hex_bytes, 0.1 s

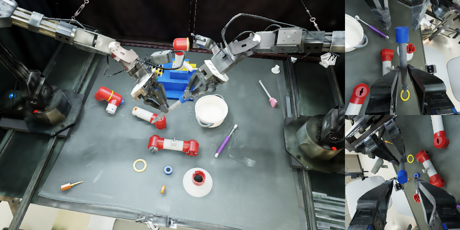R 39 541 410, -75 62 -25, 45 74 51, 38. L -28 582 395, 64 61 -46, -14 -50 -86, 12. Camera 777, -1 84 54, 100 2 0

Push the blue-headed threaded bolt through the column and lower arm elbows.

80280080E80080080068D7FE7FB7FE800800800FFF
